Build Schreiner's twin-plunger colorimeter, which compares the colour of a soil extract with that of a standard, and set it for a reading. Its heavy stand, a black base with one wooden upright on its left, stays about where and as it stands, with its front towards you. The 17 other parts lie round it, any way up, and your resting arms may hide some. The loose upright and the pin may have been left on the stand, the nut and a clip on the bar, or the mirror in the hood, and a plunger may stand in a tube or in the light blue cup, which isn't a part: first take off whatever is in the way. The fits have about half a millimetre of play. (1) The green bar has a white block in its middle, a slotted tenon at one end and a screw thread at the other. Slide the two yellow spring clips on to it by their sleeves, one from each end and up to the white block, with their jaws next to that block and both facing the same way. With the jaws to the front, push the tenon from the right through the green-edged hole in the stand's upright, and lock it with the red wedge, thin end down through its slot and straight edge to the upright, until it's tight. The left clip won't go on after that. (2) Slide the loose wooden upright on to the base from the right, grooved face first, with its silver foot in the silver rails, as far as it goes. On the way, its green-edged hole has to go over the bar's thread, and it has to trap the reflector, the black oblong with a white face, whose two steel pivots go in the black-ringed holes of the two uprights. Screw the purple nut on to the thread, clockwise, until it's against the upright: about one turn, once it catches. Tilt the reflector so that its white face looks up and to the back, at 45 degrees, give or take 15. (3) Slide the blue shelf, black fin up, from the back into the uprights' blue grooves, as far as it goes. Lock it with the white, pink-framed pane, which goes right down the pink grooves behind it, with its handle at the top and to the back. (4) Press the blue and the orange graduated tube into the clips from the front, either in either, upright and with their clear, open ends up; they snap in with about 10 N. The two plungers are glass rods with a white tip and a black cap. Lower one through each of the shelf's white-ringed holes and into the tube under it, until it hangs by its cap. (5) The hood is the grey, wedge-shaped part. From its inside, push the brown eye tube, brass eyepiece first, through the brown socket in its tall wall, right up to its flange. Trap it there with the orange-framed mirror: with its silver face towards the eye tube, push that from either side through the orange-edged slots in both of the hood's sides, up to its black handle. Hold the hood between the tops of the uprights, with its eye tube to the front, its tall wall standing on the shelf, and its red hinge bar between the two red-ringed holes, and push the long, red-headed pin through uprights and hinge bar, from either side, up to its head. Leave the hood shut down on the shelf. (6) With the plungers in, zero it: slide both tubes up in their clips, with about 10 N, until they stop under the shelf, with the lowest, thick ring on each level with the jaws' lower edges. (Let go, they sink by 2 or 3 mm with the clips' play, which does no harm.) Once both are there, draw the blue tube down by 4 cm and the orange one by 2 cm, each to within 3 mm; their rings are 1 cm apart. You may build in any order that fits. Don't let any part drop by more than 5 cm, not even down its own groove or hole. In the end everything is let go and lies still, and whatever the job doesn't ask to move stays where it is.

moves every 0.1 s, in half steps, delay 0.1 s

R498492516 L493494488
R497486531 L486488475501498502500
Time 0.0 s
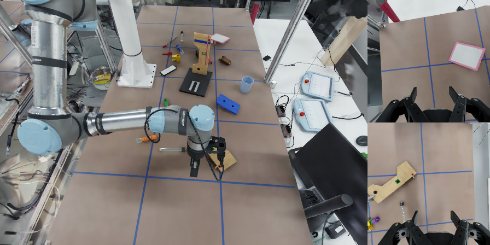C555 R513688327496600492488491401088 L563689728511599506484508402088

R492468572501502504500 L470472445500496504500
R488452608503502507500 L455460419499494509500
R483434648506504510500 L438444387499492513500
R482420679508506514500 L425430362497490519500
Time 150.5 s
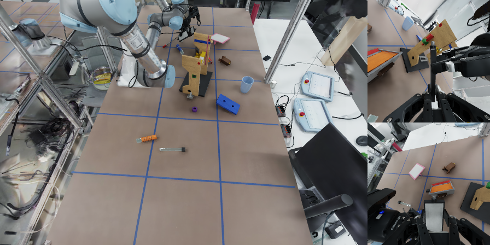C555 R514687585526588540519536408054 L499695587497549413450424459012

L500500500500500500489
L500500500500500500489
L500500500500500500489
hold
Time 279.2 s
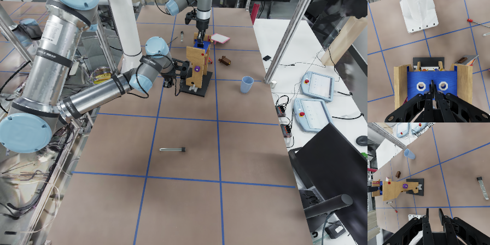C555 R489665432513589543476545414031 L530674524499600501530499595007

L492500501
L492500501
L492500501
L490500502
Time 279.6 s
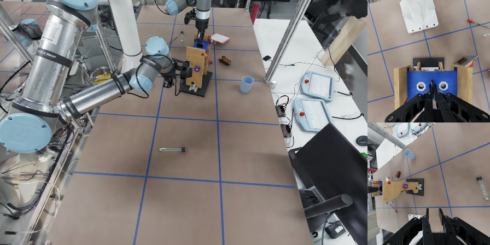C555 R489665432513589543476545414031 L529674524500600501530499595007

L490500502
L490500502
L490500502
L492500501
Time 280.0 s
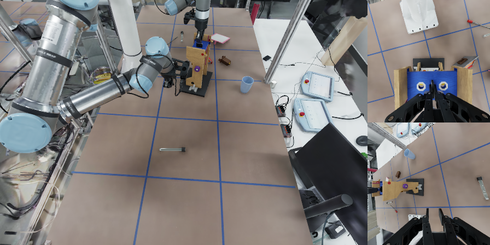C555 R489665432513589543476545414031 L528674524500600501530499595007

L492500501
L490500502
L490500502
L490500502
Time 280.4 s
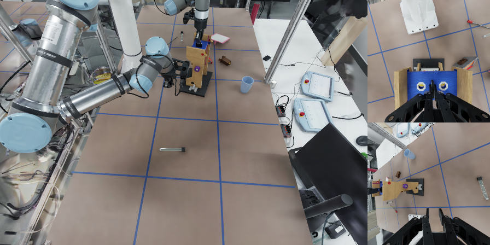C555 R489665432513589543476545414031 L527674524500600501530499595007

L492500501
L494500502
L494500502
hold
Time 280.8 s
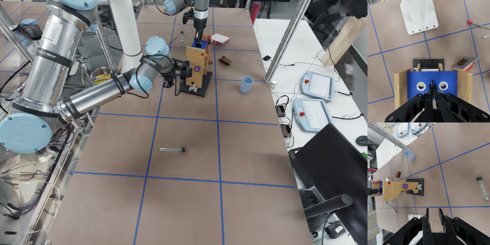C555 R489665432513589543476545414031 L526674525499600501530499595007

hold
hold
hold
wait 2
L500502500500500500514
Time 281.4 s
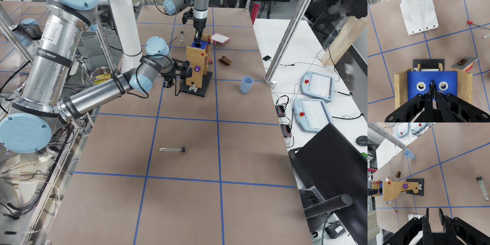C555 R489665432513589543476545414031 L526674525500600501531499595007

L500502500500500500512
L500500500500500500512
L500500500500500500512
hold
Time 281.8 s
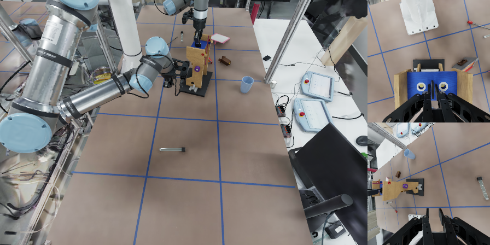C555 R489665432513589543476545414031 L526674525500600501531499595017

hold
hold
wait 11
R505512491499498503520 L499484498
R512524480498498505520 L499468498
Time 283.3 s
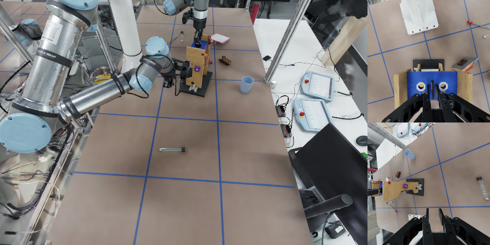C555 R489665432513589543476545414031 L526674525500600501530499595019

R524550458496494512520 L500440500
R535572437492490518520 L498418501500504500500
R548596415489486528507 L495410515500520496500
R557612398484480536500 L492410529499538492500
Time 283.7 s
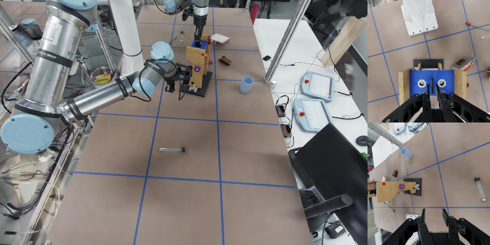C555 R491670428508590542476542413051 L526668525500600501531499595019

R565620391483478543500 L484428558499562486500
R570622387480476549500 L478446586499580481500
R573618385481474550500 L472470610498594477500
R575614385480472553500 L470490626499602475500
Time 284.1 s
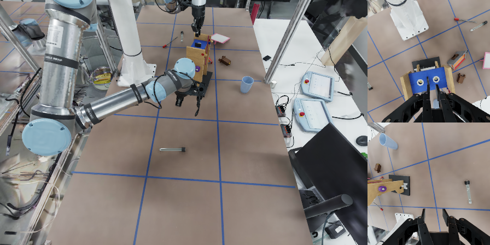C555 R499685415489593534478531408051 L525659530505600499551498586019

R579612383481472555500 L464506634499608475500
R580610381479472556500 L461516636498610473500
R584610379479472556500 L461520636498612473500
R583610377479472556500 L460524634498612473500
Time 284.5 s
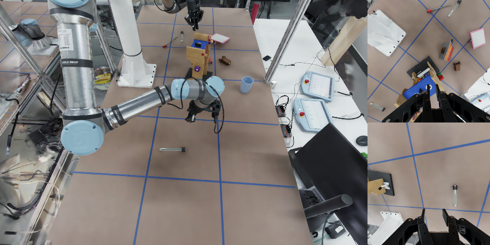C555 R509700400465591523483518403051 L521658546515599494582491556019

R578612381480472553500 L462524633498614473500
R571612384481474550500 L461524631500614472500
R546612403483476545500 L460522629500614472500
R522610418486480540500 L460520629500614472500
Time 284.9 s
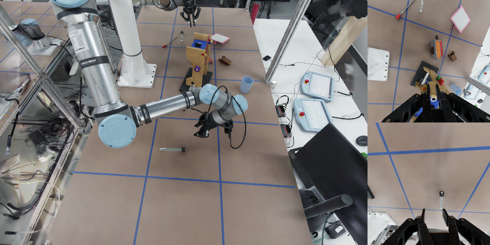C555 R519714385444583510492507401051 L517661562521597484597481513019

R489604444490484530500 L460518627498614473500
R463600465491490521500 L462514627498614473500
R454584481494492513500 L462512629497614471500
R453568490497496508500 L462510629497614471500
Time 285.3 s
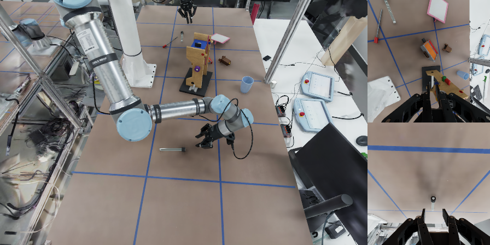C555 R519726377433574502498501400051 L513664577522594473590470467019

R464546495 L461508631497614471500
R475528497 L459506632498614473500
R486516501 L457504633498608473500
R492508501 L458502634497602475500
